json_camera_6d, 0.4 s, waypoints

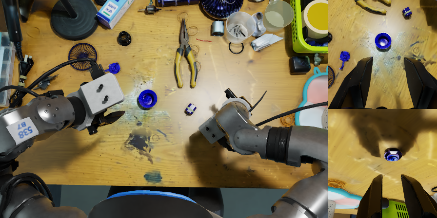R 185 -5 687, 33 -13 94, -64 -76 12, 21. L -94 -10 552, 52 -13 85, 43 90 -12, 36. Camera 714, 0 -15 -99
{"right": {"position": [0.185, -0.005, 0.687], "rotation": [-0.700, 0.634, 0.329, -0.635, -0.763, 0.119], "gripper": 0.021}, "left": {"position": [-0.094, -0.010, 0.552], "rotation": [0.743, -0.420, -0.521, 0.426, 0.897, -0.117], "gripper": 0.036}}

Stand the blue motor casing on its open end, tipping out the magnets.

{"right": {"position": [0.161, -0.009, 0.671], "rotation": [-0.869, 0.486, -0.091, -0.492, -0.869, 0.055], "gripper": 0.010}, "left": {"position": [-0.050, 0.007, 0.588], "rotation": [0.643, -0.503, -0.578, 0.542, 0.832, -0.122], "gripper": 0.035}}
